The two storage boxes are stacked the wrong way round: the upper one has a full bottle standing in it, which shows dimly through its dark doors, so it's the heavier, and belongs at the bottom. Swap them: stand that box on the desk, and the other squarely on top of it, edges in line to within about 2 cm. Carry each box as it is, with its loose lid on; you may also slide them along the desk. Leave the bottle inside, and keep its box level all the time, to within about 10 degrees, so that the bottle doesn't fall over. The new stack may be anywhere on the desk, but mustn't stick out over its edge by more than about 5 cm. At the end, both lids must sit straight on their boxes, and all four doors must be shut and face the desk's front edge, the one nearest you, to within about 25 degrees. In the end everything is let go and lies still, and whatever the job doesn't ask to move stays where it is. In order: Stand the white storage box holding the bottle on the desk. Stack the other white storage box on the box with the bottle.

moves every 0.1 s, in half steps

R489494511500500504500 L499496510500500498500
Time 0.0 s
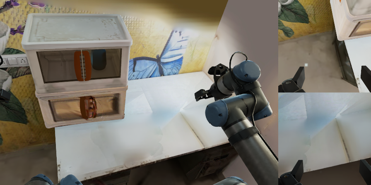C541 R592656426495588547599499513087 L372656397495588548599499514088

R480490522499498506500 L496490521501500494500
R459478547497498512500 L493478541501500488500
R447472562496496517500 L490472553502500484500
R425460587497496525500 L486464574502500480500
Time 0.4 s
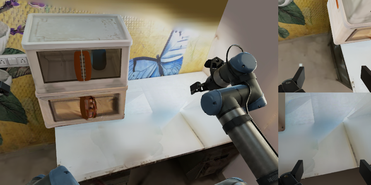C541 R586653432489588546599505514087 L371653403500588548599493514088

R415456598495494527500 L485460584501500476500
R407452605495494529500 L484454592501500474500
R407452605495494529500 L484454592501500474500
R409452605495496529500 L482454593503500473500
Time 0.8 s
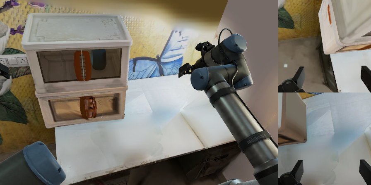C541 R568644453470585542595525518087 L368644420515586549596475514088

R408452607495494529500 L482456593503500473500
R407452605495494529500 L484456590501498474500
R408452607495494529500 L484454592501498474500
R409452605495496529500 L484454592501500474500
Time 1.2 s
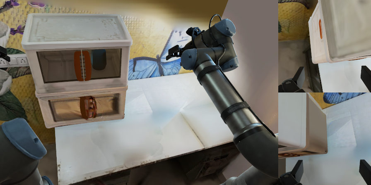C541 R552635472453580538589542520087 L365636437528582550591460514088

R410452607495494529500 L482454593503500473500
R407454605495494529500 L484456590503500473500
R408452607495494529500 L484454592501500472500
R409454605493494529500 L484454592501500474500
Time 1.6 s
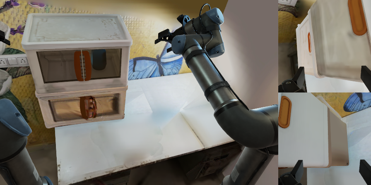C541 R535627491439571534579558521087 L362627453542575552582445513088

R410452607493494529500 L482454593501500474500
R407454605493494529500 L484458592503498473500
R405456603495496529500 L486458592503500473500
R394466595495496527500 L505466594501500476500
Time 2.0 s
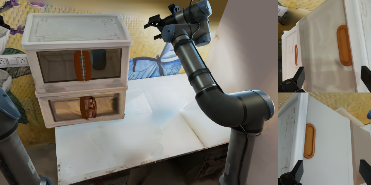C541 R519618509426560530566572521087 L359619469553566553572432513088

R385472586497496525500 L521474596501500478500
R384492560498496516500 L544494586500500484500
R392504539499496510500 L555504572501500490500
R417514515 L556512550
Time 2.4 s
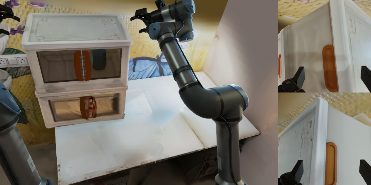C541 R499616520419553527558578522087 L367617484558561553566426512088

R437512509 L549514539
R462512502 L533514522
R472508501 L524508513
R488504499 L511504505
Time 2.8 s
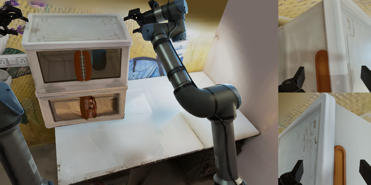C541 R492618520419552527558578522087 L372619488559561553566426513088

R494504501 L506500501
R498502500 L500500500
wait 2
R488502497 L510500501
R479502492 L519502504
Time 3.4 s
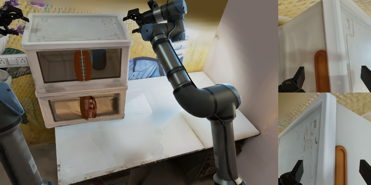C541 R491618520419552527558578522087 L373620488559561553566426512088

R464502488 L531502507
R458502487 L537502508
R460496484 L537502508
R466498488 L533502506
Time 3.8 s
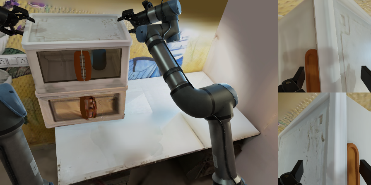C541 R484619518419553527558578522087 L379620490559561553566426512088

R477500491 L523502505
R481496492 L521500504
R487496495 L514500502
R492496497 L512500503
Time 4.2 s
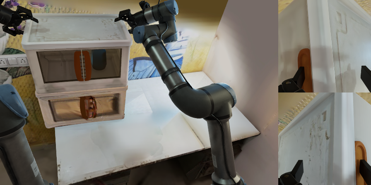C541 R481619517419553527558578522087 L382620490559561553566426512088

R494496497 L508500501
R492498497 L506500501
R494498497 L504500502
R494498497 L504500502
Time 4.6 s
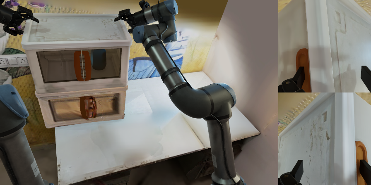C541 R480619517419553527558578522088 L383620491559561553566426513088

R494498497 L504500500
R494498497 L504500500
R496498496 L504500500
R496498496 L504500500
R496498496 L504500500
R496498496 L504500500
R493498495 L506500501
R491500495 L508500501
R491500495 L508500501
R491500495 L508500501
R491496495 L508498501
R491496493 L508496501
R491492493 L510494501
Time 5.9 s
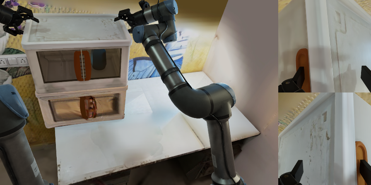C541 R480619517420553527559578521088 L383620491558561554566426513088

R489490493 L510490501
R489482493 L510484501
R489476493 L510478501
R491472491 L510474501
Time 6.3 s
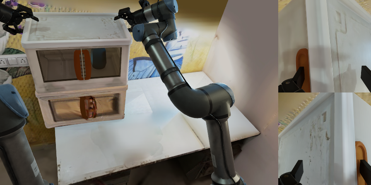C541 R480617517420553527559578521088 L383618491558561553566426513088

R489472491 L510474501
R489478491 L510480503
R489486493 L510488503
R489494491 L510494501
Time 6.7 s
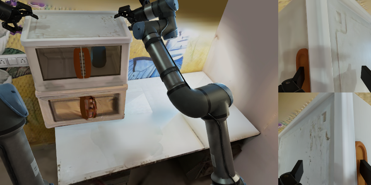C541 R480615517420553528559578521088 L383616491558561553566426513088

R489494491 L512494501
R489492491 L512494501
R489492491 L512494501
R489492491 L512494501
R489492491 L512494501
R489492491 L512494501
R489492491 L514494500
R489492489 L514494500
R489492489 L514494500
R489492489 L514494500
R489488489 L514494500
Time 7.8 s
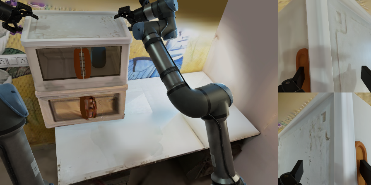C541 R480616518420553527559578521088 L383617491558562553566426514088

R489488489 L514494498
R489488489 L514492498
R489488489 L514490498
R489488489 L514490500
R489488489 L514490500
R489488489 L514492500
R489488489 L514492500
R486486487 L514490500
R486484487 L514488500
R488476485 L516480498
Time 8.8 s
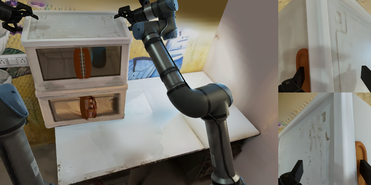C541 R480616518420553528559578521088 L383617491558562553566426514088

R488470483 L516474496
R491468473 L518470484
R494468464 L519468476
R495474454 L520472467
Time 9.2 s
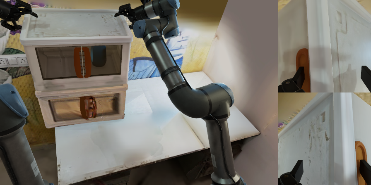C541 R481612515420554528559578520088 L384613488558562553566426514088

R497474454 L522478467
R497480454 L522486465
R497480454 L522486467
R497480454 L520486467
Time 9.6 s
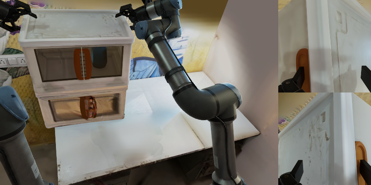C541 R482611509420553528559578521088 L385611482558562553566426514088

R497480454 L522484467
R499480454 L522486465
R496482462 L519486474
R498484462 L521488475
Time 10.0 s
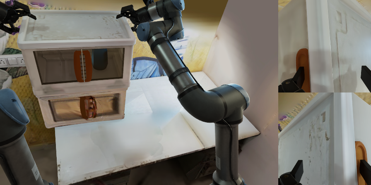C541 R484610504420553528559578521088 L387611477558562553566426514088

R498486462 L521490475
R503488455 L527490469
R501486456 L524490467
R503486457 L526490467
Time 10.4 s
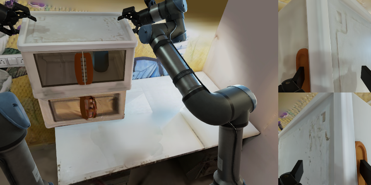C541 R486610499420553528559578521088 L389611472558562553566426514088

R501486458 L525490469
R503486457 L525490469
R503486455 L525490469
R498488466 L520490478
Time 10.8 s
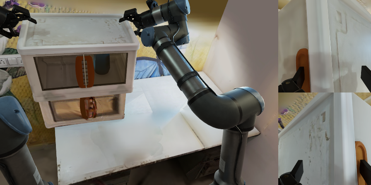C541 R488610493420553528559578521088 L391610466558562553566426514088

R498486468 L520490480
R500488466 L522492477
R505488459 L527492469
R505488457 L527490469
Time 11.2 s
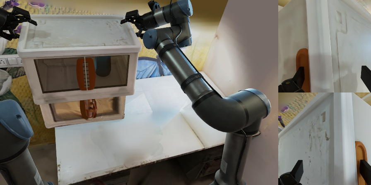C541 R490610489420553528559578521088 L393610462558562553566426514088

R503488459 L525490469
R505488459 L527492469
R505486459 L527492469
R505488459 L527492469
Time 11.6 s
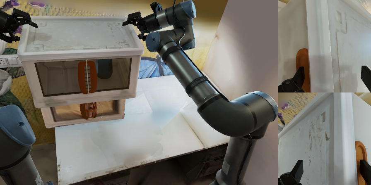C541 R493610484420553528559578521088 L395610457558562553566426514088

R500488468 L520490480
R500488468 L520492480
R502488468 L522492477
R505488459 L525492469
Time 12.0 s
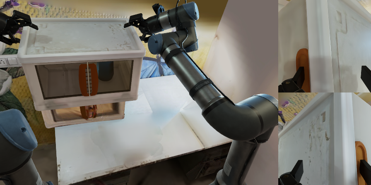C541 R495610479420553528559578521088 L398610452558562553566426513088

R505488459 L525492469
R505488459 L525492469
R505488459 L525492469
R506488461 L525492469
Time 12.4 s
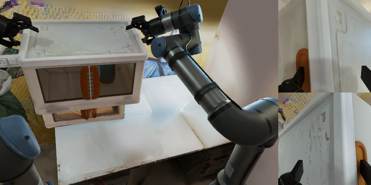C541 R497609475420553528559578521088 L400610448558562553566426513088

R506490461 L525492469
R503490470 L520492480
R503488470 L520492480
R502488468 L520492478
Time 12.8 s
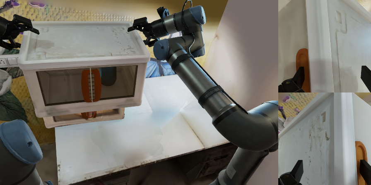C541 R500609470420553528559578521088 L402610443558562553566426513088

R506490461 L525492469
R505490459 L525492469
R508490461 L525492469
R507488459 L523492469
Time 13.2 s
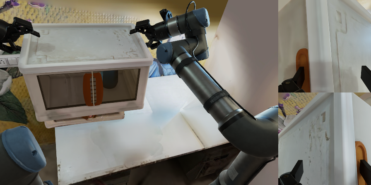C541 R502609465420553528559578521088 L405610437558562553566426513088

R508488461 L523492469
R508490461 L523494469
R503490471 L520494480
R503490471 L518494480
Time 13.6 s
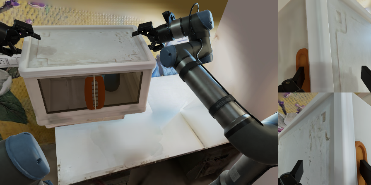C541 R505609460420553528559578521088 L407610433558562553566426513088

R503490470 L520494478
R508492461 L523494469
R508490461 L523494469
R508490461 L523492469
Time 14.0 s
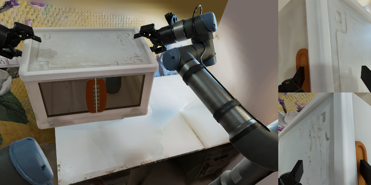C541 R507609456420553528559578521088 L409610429558562553566426513088

R508490461 L523494469
R508492461 L523494469
R508492461 L523494469
R503492471 L518492480
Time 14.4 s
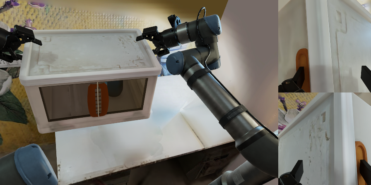C541 R509609450420553528559578521088 L412610422558562553566426513088

R503494471 L518494480
R505496469 L520496478
R508496461 L523498469
R510494463 L523498471
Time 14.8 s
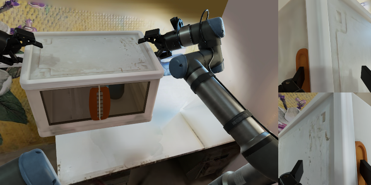C541 R511610446420553528559578521088 L414610418558562553566426513088

R508494463 L521498471502498498500
R510494463 L523496469
R508496461 L523496469
R510496461 L523498469
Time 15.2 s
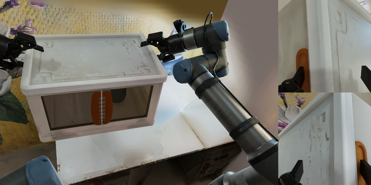C541 R514610440420553528559578521088 L417611413558562554566426514088

R503496471 L516498482
R501502476 L514506484
R500512480 L513514488
R501520476 L516520482
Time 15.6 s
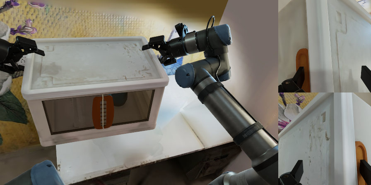C541 R516613437420553528559578521088 L419613410558562554566426514088

R501518476 L516520482
R501518476 L516520482
R503518473 L516522482
R503518473 L514522482
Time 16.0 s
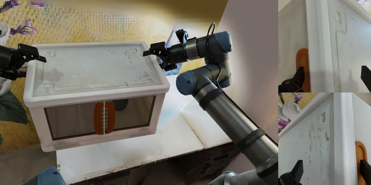C541 R517617434420553528559578521088 L420618407558562554566426514088

R501514476 L514518484
R498516484 L511522491
R495520491 L508524497
R493526493 L506530499
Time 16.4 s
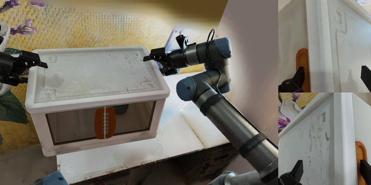C541 R518622433420553528559578521088 L421623405558562554566426514088

R495524491 L506528499
R495524491 L508528499
R495524491 L506528499
R493524493 L506528499
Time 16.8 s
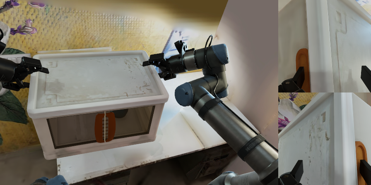C541 R518628432420553528559578521088 L421629405558562554566426514088

R493524493 L506528499
R493512493 L506518499
R495514493 L506518501
R495516493 L506520501
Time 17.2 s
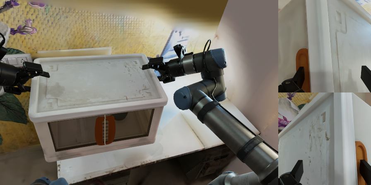C541 R518633432420553528559578521088 L421633405558562554566426514088

R495526493 L506530501
R493524493 L506528499
R493524493 L506530499
R493524495 L506528499
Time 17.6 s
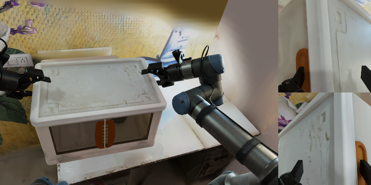C541 R518639432420553528559578521088 L421639405558562554566426514088

R493526495 L506530501
R493526495 L506528501
R495514493 L506518501
R493514493 L508518499
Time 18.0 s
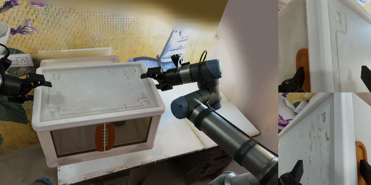C541 R518644432420553528559578521088 L421644405558562554566426514088

R493516495 L508520499
R493526495 L508530499
R493526495 L506528501
R493526493 L506530501
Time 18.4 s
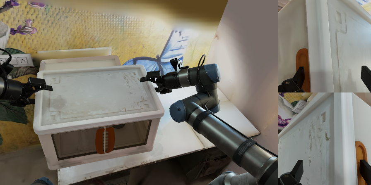C541 R518648432420553528559578521088 L421649405558562554566426514088

R493524493 L506528501
R493524493 L506530499
R493524495 L506528501
R493516495 L506518501
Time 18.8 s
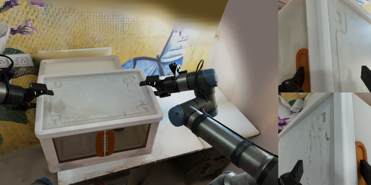C541 R518655432420553528559578521088 L421656405558562554566426514088

R493514495 L506518501
R493518493 L508520499
R493526493 L506530499
R493526493 L506528501
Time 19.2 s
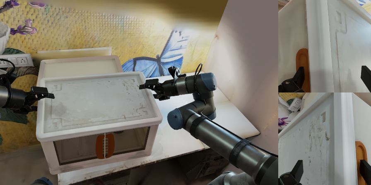C541 R518660432420553528559578521088 L421660405558562554566426514088

R493524495 L506530501
R493524495 L506530501
R493526495 L506530499
R493526493 L506528501
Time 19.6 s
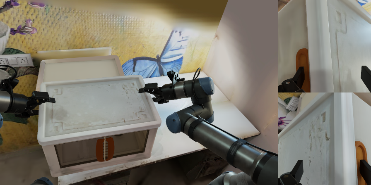C541 R518665432420553528559578521088 L421666405558562554566426514088

R493514493 L506518501
R493514495 L506518501
R493516495 L506522501
R493526495 L506530501
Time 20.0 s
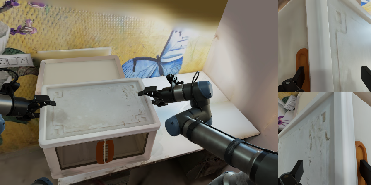C541 R518670432420553528559578521088 L421671405558562554566426514088

R493524493 L506530501
R493526495 L506528499
R493526495 L506528499
R493526495 L506530501
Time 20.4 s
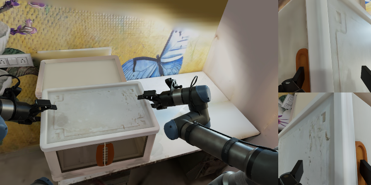C541 R518676432420553528559578521088 L421676405558562554566426514088

R493524495 L506530501
R493514495 L506520501
R493512495 L506516501
R493512495 L506516501
